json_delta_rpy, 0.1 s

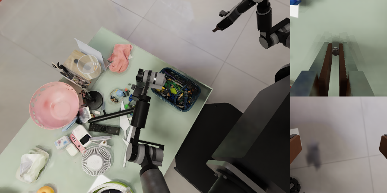R 407 -479 158, 28 1 -96, -2 -100 -2, 74. L 501 76 16, -1 0 -100, 36 -93 -1, 6. Camera 268 311 1146, 18 -20 -96, -76 -66 0

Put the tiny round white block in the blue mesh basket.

{"left": {"position": {"x": -0.7, "y": 0.5, "z": 10.8}, "grip": 0.00}}
